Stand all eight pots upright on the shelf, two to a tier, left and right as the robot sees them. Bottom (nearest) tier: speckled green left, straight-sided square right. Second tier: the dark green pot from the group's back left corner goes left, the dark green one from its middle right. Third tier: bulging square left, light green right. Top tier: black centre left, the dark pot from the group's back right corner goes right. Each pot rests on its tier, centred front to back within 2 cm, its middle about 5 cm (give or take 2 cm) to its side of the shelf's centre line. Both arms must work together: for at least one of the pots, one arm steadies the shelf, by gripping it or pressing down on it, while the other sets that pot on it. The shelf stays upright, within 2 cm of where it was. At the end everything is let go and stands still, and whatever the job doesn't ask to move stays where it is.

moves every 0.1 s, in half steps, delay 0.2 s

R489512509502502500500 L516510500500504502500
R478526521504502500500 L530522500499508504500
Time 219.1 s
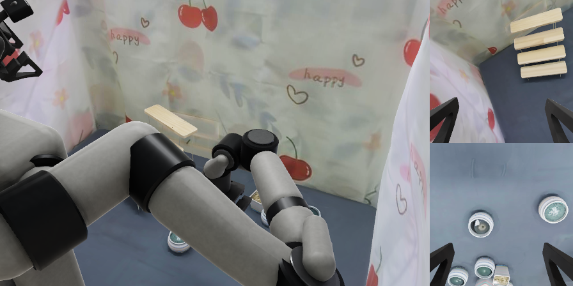C536 R499653397499600497413501549089e522596318 L399578443535565568561539431089e325548357

R453552542508506497500 L560540499499514508500
R439572558509508495500e468582538 L580558496497518510500
R420586570512510499500e456590548 L584562494498520512500
R421584580516510496500 L576558495498520512500
R433568581516510496500 L581562504498524512500
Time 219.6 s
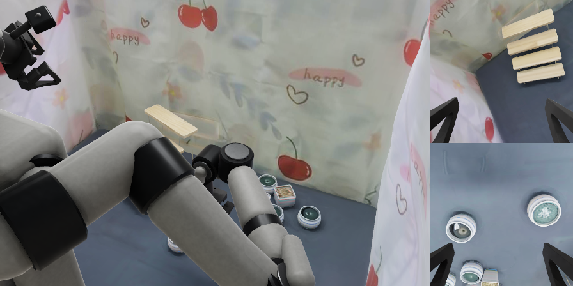C536 R487668405504600502414502552089e516610323 L412586444538566565551544426089e330540368

R426566557510506499500e453556544 L589572515496528517500e584432596
R453544540506506499500e482516534 L591588539497538523500e610436611
R478524531506506499500 L599586552501548528500
R499504524506506497500 L596586573501552528500
R495502511 L576604579494552531500
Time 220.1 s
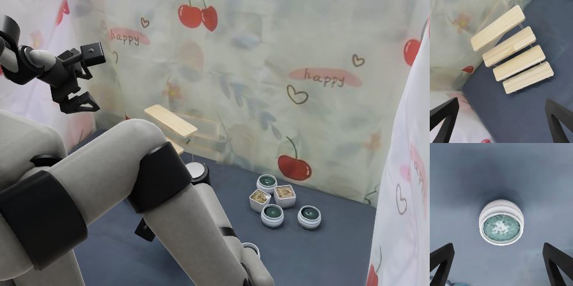C536 R475682418508599510417501556089e507622332 L433602452543573554522549416089e348529391

R496500502e520474512 L556596598496554531500
Re524468513 L547588605498554531500
R508498503 L531580603497550529500
R513500506 L524574598495548527500
R502502504 L515566591495544527500
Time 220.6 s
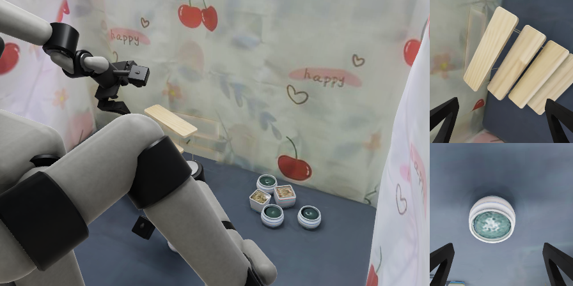C536 R474682420509599511418501557089e508620334 L447623478542585533471547417089e371533414

Re515478508 L511562587497540525500
Re517474510 L511556571496536521500
R504498501 L508554564496532519500
R506498503 L507542541498524514500
L505534526497516510500
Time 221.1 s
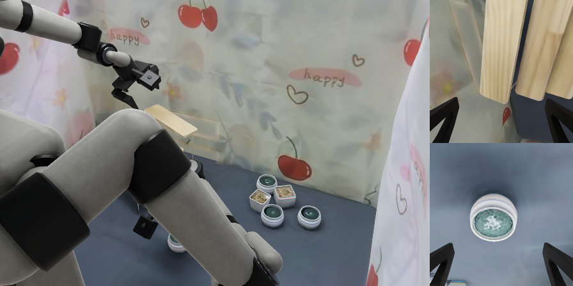C536 R474682420509599512418501557089e510617335 L449634501534592520437538432089e385546425

Re509488505 L507522505497510504500
Re509488505 L504512500
L501506496
L500504496
L500506496
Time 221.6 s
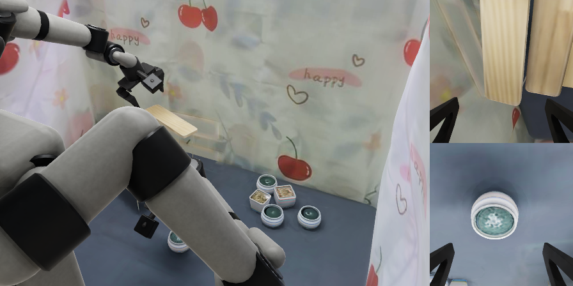C536 R474682420509599512418500557089e511615336 L450638504531593518432535436089e391553429

L500506496
L500506496
L500506496
L500504496
L500504498
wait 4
R502520500 L504514501
R504540500 L507528505
R506562497 L513552508
R495572495 L520566512
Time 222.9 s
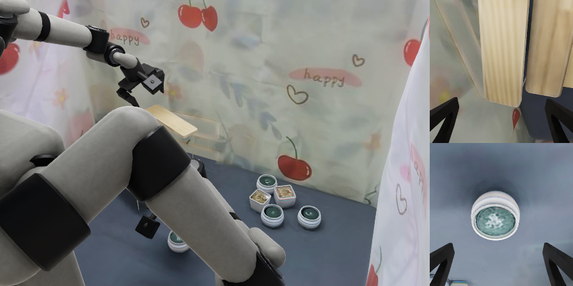C536 R476685420509599511419501559089e511616336 L450640505531594517431534436089e393556429

R493558495 L521564509
R491540495 L519554504
R492518499 L515536504
R490504501 L511524507
R492502499 L506512503
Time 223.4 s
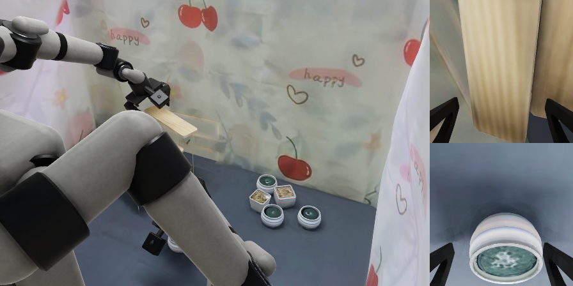C536 R477697420509599511419501559089e508620336 L453653508530594516431534436089e400566431

R494502499 L506504499
R494502497
R494502497
R494502499
R494502499
R494502497
R494500499
R494500499
R494500499
R494500499
R494500497
R496502499
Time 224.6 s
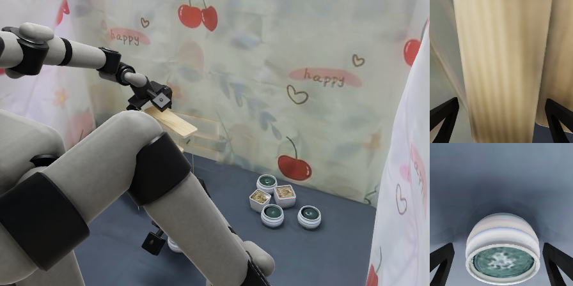C536 R477697420509599511419501558089e508620336 L454655508531594517431534436089e402568431

R498502498
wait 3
R496500499
hold
hold
R500502500500498500495 L500500500500500500495
R498502500500498500495 L500500500500500500495
R498500500500500502492 L500500500500500500492
R498500500500500500492 L500502500500500500492
R500500500500500500492 L500500500500500500492
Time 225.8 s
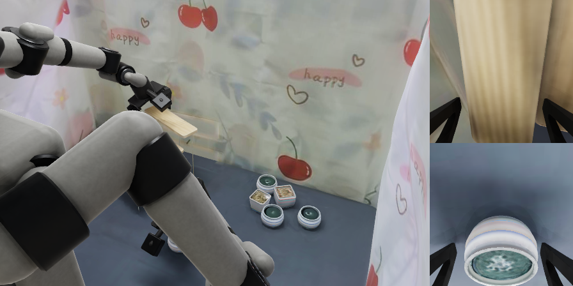C536 R476697419508599511418500557082e507620336 L454655508531594517431534436082e402568431

R500500500500500500492 L500500500500500500492
R500500500500500500492 L498500500500500500492
R500500500500500500492 L498500500500500500492
R500500500500500500492 L498500502500500500492
R500500500500500500492 L498500502500500500492
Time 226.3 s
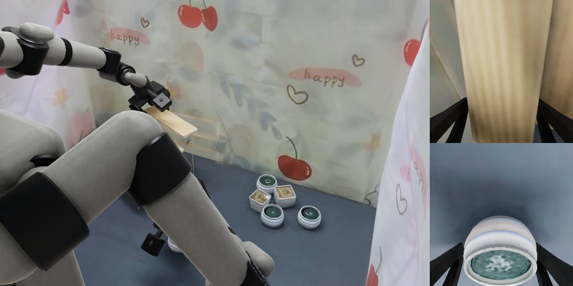C536 R476697419508599511418500557066e507620336 L454655508531594517431534436066e402569430

R500500500500500500492 L498500502500500500492
R500500500500500500495 L498500500500500500492
R500500500500500500495 L496500500500500502495
R500500500500500500506 L496500502500500502506
R500482498
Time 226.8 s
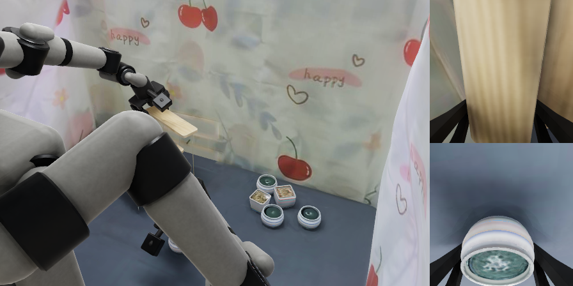C536 R476697420508599511418500557063e508620336 L454655508531593517431535437062e402569430

R501464496
R495432495 L496500500
R504412498 L494500501
R466412516500506498500 L496500500
R429426531500510498500
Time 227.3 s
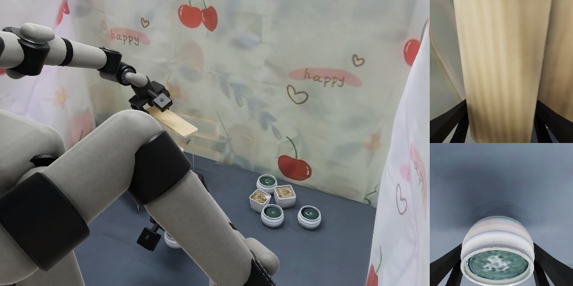C536 R473687418506599511417499556063e508619337 L455655508531594517431535437062e403569430

R392448554502510502500
R380460569502508504500e453522594
R393472596502512500500e444508616
R409474612502512498500
R409474626504514500500
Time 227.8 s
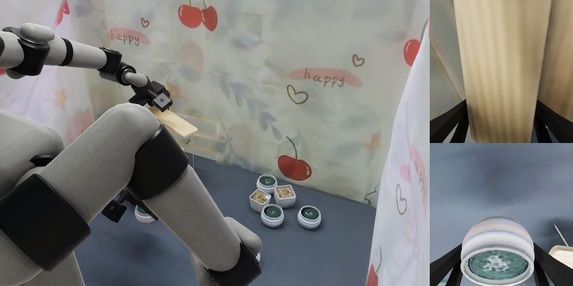C536 R450677429508599508422501562063e500621351 L455655508531594517431535437062e403569430

R402478621504512501500
R408484616502512502500e412460616
R411482614502512502500e411440612
R428480602504510500500
R434478587504508501500
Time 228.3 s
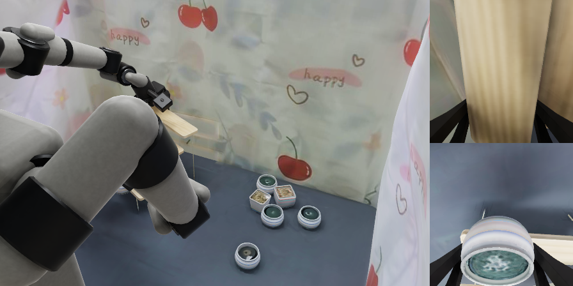C536 R431676457511599507429503570063e480618377 L455655508531593517431534437062e403569430

R453484558502506504500
R469486540e462456537
R484490520e484468520
R499496510
R499494506
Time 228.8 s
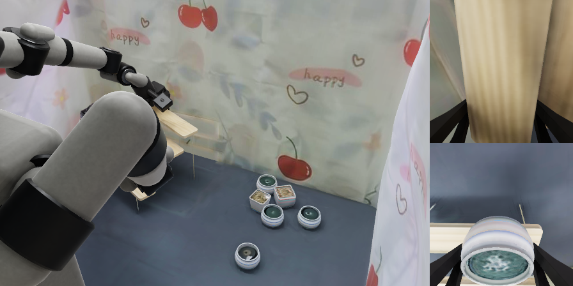C536 R421674470511599508432501573063e466609390 L455655508531594517431534437062e403569430

R497494504
R498496502
hold
hold
hold
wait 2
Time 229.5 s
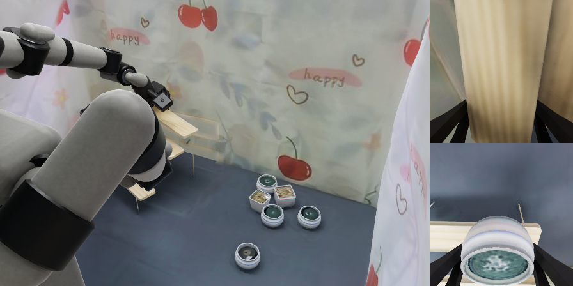C536 R420674471510599509432501573063e466607391 L455655508531594516430534437062e403569430

hold
R508510513
R515520526
R520526534
R514526535
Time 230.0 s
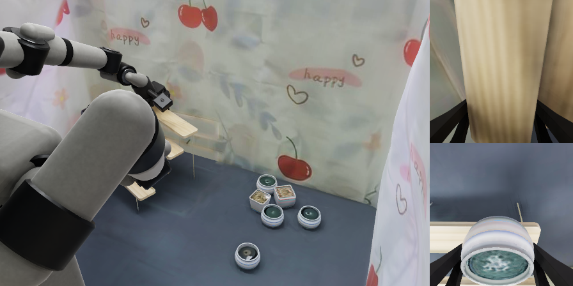C536 R422676473510599508433501574063e464605392 L455655508531594516430534437062e403569430

R503518522
R493512511
R492506503
R494502499
R494500499
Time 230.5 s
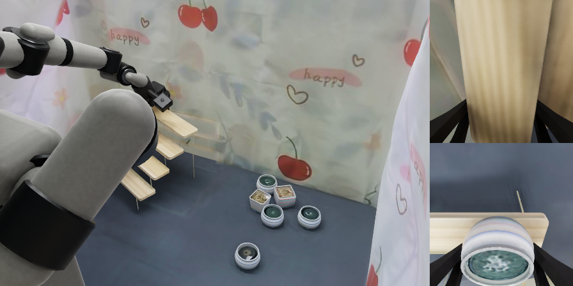C536 R425681478510599509433500574063e457599396 L455655508531594516430534437062e403569430

hold
hold
hold
hold
R500500498500500500515
R500502498500500500515
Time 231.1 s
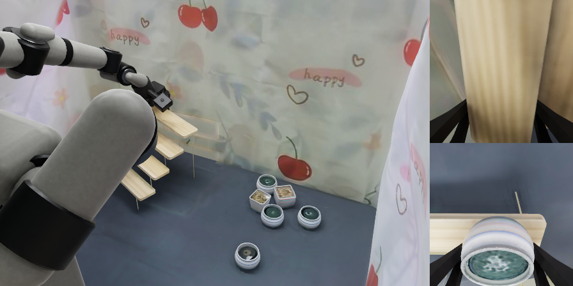C536 R425681478510599509432500574063e457598397 L455655508531594516430534437062e403569430

R500500498500500500511
hold
hold
hold
hold
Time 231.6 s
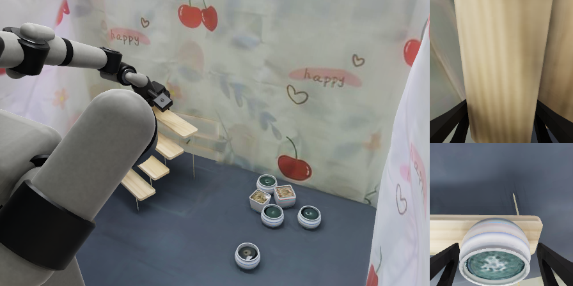C536 R424681478509599510432499573077e457599396 L455655508531594517430534437062e403569430

R498486496
R491468491
R489456489
R493452489
R504456483500504498500
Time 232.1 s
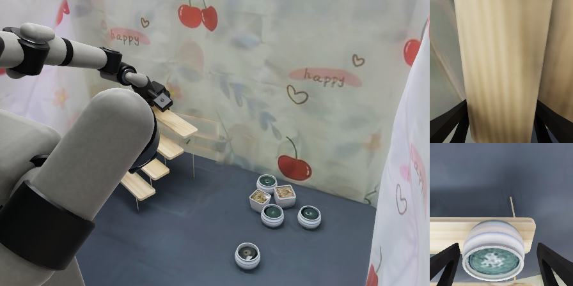C536 R421675477508599510432498573077e461601394 L455655508531594516430534437062e403569430

R514458482498506498500
R549462474496514499500
R572462465496520500500e586496475
R609466452494528503500e610486462
R635466449494532501500
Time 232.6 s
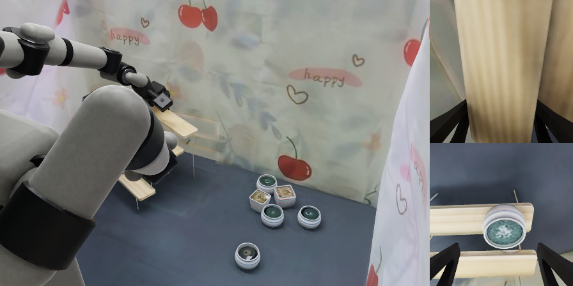C536 R425663471506599508438497578077e474604389 L455655508531594516430534437062e403569430

R647464450494538501500
R642464446494538503500
R641470448497540504500e599456437
R647480452496542502500e591444436
R655500467500544496500
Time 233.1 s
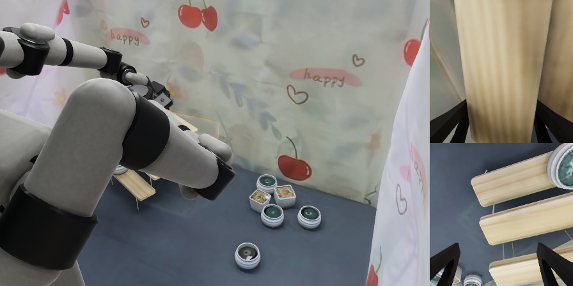C536 R455654458503600502464499593077e498601377 L455655508531594516430534437062e403569430

R650516475501546496500
R639544485500548498500
R632562492500550498500e516492480
R623566499500556500500e505494495
R611554500500558502500
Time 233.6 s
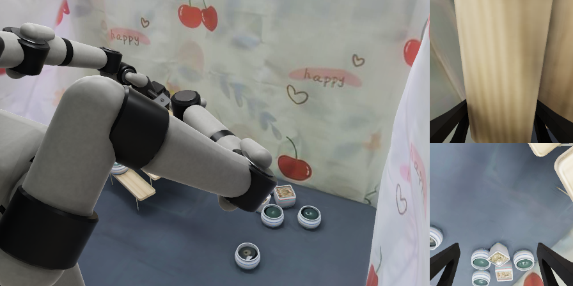C536 R491660453505600500505500600077e510596366 L455655508531594516430534437062e403569430

R593538517505560507500
R571540519505558511500
R554548515503548512500
R558550513503540508500
R565546506502524504500
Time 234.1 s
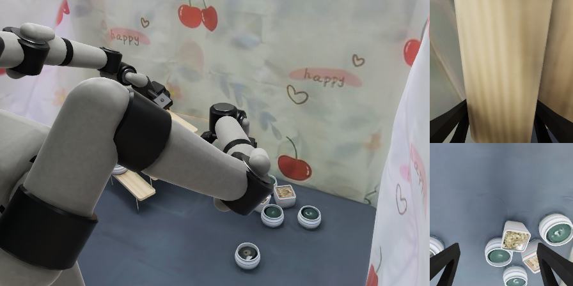C536 R516672455500600500552500585077e508599368 L455655508531594516430534437062e403569430

R564544500500506500500
R544534499498494498500
R526522501498494498500
R507506507
R499498510
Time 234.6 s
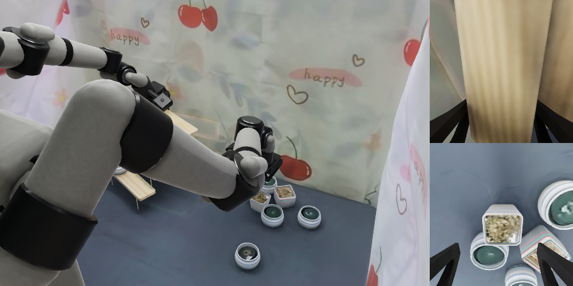C536 R530682453499600498560502580077e504601372 L455655508531594516430534437062e403569430

R499496508
R499496508
R499496508
R501496506
R501496506
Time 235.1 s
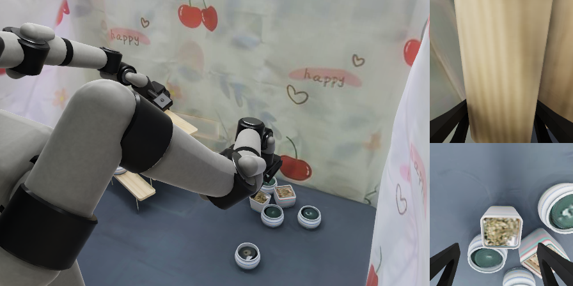C536 R530682454499600499560502580077e504601373 L455655508531594516430534437062e403569430

R500496504
R500498504
hold
R500498504
R500498504
R500498504
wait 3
R502516500502500500489 L500500500500500500529
R502532498502500500490 L500500500500500500529
R500546496500502500494 L500500502500500500520
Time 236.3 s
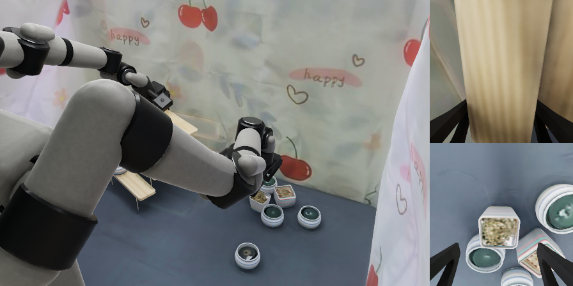C536 R531682455500600500559500581073e502602374 L455655508531594516430534437070e403569430

R495558493
R491554495498502502500
R492544499
R490536501
R488532499500500502500
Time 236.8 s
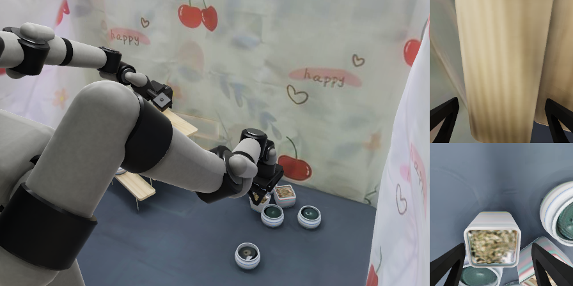C536 R533693454501600501561499579066e498603379 L454655508531594517431534437089e403569430

R486522500
R490512497
R496506497
R498504496
R498504498
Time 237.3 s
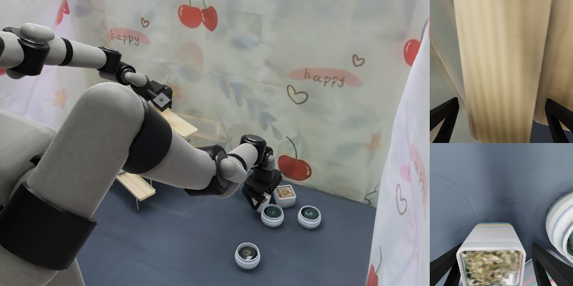C536 R531696455500600501561499580066e494604382 L454655508531594517431534437089e403569430

R500504498
R500504496
R493506495
R496504497
R500502496
